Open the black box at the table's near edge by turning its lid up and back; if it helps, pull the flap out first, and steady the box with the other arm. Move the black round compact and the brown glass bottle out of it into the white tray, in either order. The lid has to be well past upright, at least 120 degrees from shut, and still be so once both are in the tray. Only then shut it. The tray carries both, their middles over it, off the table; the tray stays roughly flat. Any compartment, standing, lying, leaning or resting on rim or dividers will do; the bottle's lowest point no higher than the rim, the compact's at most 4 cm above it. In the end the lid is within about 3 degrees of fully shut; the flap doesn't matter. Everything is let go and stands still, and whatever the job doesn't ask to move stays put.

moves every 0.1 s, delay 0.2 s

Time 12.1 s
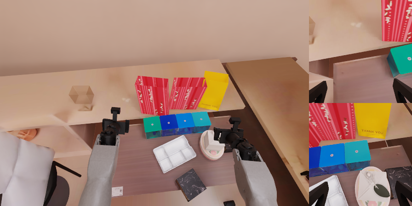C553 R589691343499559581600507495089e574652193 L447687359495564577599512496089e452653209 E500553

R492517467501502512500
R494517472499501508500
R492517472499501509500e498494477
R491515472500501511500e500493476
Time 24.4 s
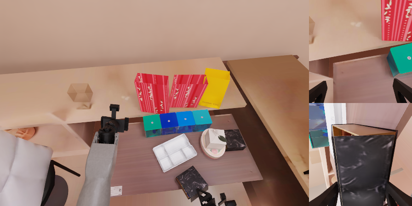C553 R556755283457549576524587458060e561645175 L445680364496564576599512496089e448652214 E500553

R494473502504499502514
R494469507507499504507 L500502500
R494467513509500505500 L500502500
R492467515510500506493 L500502500
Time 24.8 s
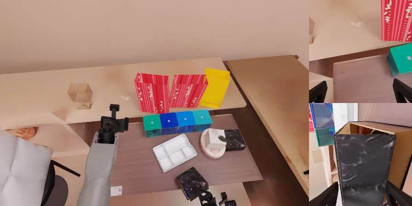C553 R554744284457546577522589459068e561642167 L445680364496564576599512496089e448652214 E500553

R490468517510500506492e509501497 L500502499
R488470518510500506492e510502500 L500502500
R487475519512499506492 L500502500
R491479523512500507492 L500502500
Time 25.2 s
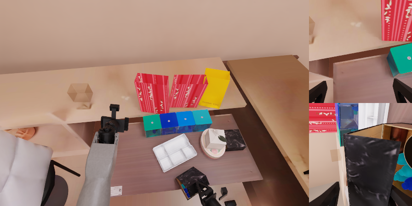C553 R549732290454533582515594471058e561641166 L445679364496564576599512496089e448652214 E500553

R492488522509500505492 L500503499
R493493518506500503492 L500503499
R495499511504500502492e508506510 L500503500
R497501507503500502492e509505507 L500502500
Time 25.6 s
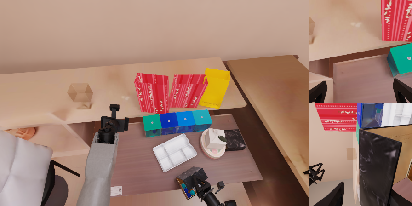C553 R546723298452517586508599485045e563643169 L445679364496564576599512496089e448652214 E500553

R497502505502499501492 L500502500
R500501507502500501492 L499502500
R499499508503500501492 L500502500
R499500507503500501492
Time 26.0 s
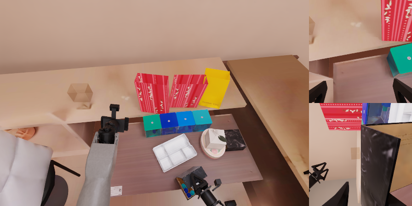C553 R543723300451513586505599489032e564644172 L445679364496564576599512496089e448652214 E500553

R500502504501500500492
R500503501500500500492 L500502500
R501502500500500500492 L500502500
R500503500500500500492 L500502500
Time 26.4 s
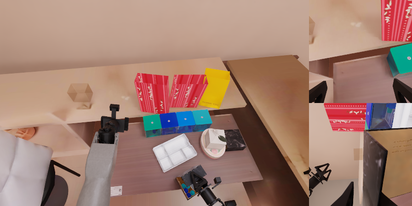C553 R543722302451509587504600491019e564645174 L445679364496564576599512496089e448652214 E500553

R500503500500500500494 L500502500
R500503500500500500495 L500502500
R500502500500500500495 L500502500
R500502501500500500495
